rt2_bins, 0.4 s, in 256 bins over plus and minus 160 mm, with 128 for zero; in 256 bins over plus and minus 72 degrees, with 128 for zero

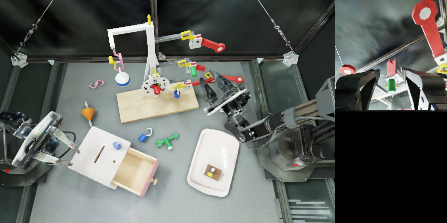R 205 -169 208, 86 48 18, -13 54 -83, 37. L -66 192 283, -44 -90 -3, -90 44 -1, 23. Camera -196 -27 821, 42 -2 -91, -2 -100 1

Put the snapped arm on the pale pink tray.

0 145 135 132 128 128 128 102 175 61 119 140 103 153 113
